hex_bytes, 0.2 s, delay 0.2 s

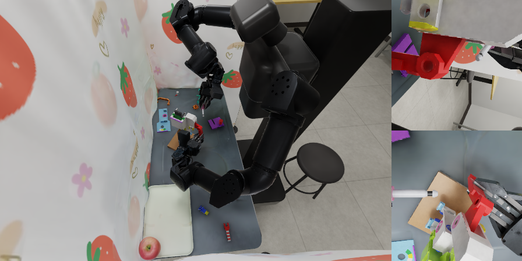R 39 722 650, -28 94 -22, -95 -30 -5, 15. L 26 817 519, 51 26 82, 86 -18 -48, 10. Camera 956, 0 83 56, 100 0 0

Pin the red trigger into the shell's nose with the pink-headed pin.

800800800800800800FFF8077D57FD800800800FFF
